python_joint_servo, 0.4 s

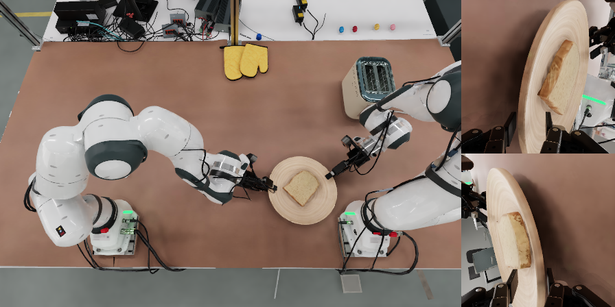R joints 10 19 -18 -158 51 113 -84, 168 -404 45, -48 72 -50, 18 -48 -86, 40. L joints -54 40 -22 -116 -138 151 75, 113 -149 43, -19 -84 -51, 1 -52 85, 40. Camera -89 12 1047, 34 2 -94, 1 -100 -2
right.servo_j([0.181, 0.329, -0.318, -2.760, 0.883, 1.966, -1.467])
right.gripper.move(0.040)
left.servo_j([-0.938, 0.695, -0.380, -2.018, -2.410, 2.631, 1.314])
left.gripper.move(0.040)

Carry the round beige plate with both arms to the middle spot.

right.servo_j([0.196, 0.313, -0.316, -2.787, 0.890, 2.007, -1.469])
right.gripper.move(0.001)
left.servo_j([-0.940, 0.696, -0.382, -2.011, -2.407, 2.651, 1.310])
left.gripper.move(0.000)
